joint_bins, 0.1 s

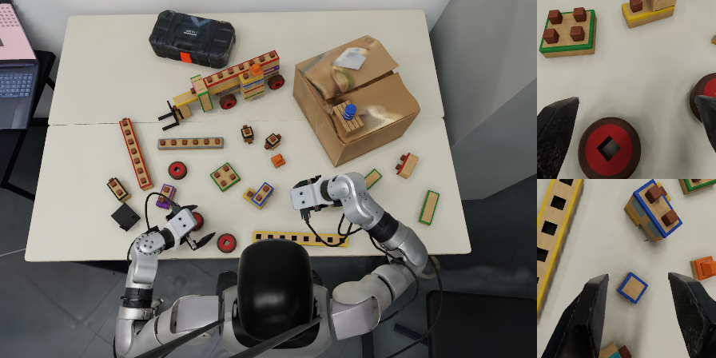R joints -49 -56 31 -23 5 33 73, 276 -68 111, 10 57 -82, 94 22 27, 43. L joints 11 50 14 -23 -20 21 -55, 232 182 53, 48 -67 -57, -84 -55 -6, 82. Camera 14 3 1034, 32 0 -95, -2 -100 -1

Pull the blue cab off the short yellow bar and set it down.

111 137 143 135 120 129 136 126 128 128 128 128 128 128 128 255
